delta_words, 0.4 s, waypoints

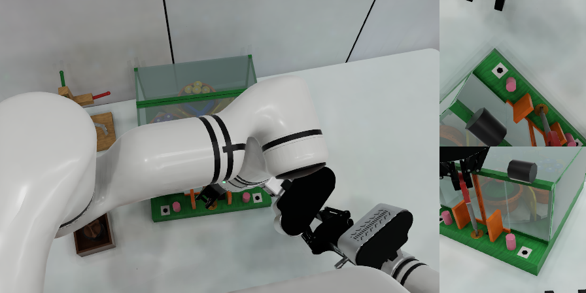R 157 724 201, -46 67 59, 79 0 62, 26. L -14 655 235, -24 95 19, -61 0 -80, 7. Camera 782, 0 90 43, 100 0 0

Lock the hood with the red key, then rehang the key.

R left 1 tipaway 14 ccw 20 tipright 17 close 1 L down 10 away 1 tipaway 0 close 7
